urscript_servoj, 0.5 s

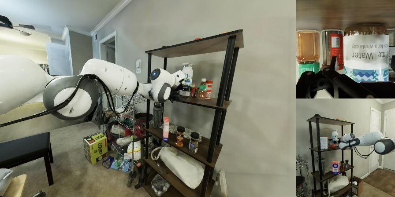R joints -3 62 2 -43 1 179 -1, 991 -28 53, 96 -1 -28, 1 100 1, 87. Camera 289 -379 124, 67 71 -20, 73 -68 5
servoj([-0.0462, 1.0754, 0.0429, -0.7536, 0.0159, 3.1293, -0.0199])
rq_move(1)

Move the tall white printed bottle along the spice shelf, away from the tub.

servoj([-0.0294, 1.2329, 0.0170, -0.4624, 0.0069, 2.9904, -0.0021])
rq_move(0)
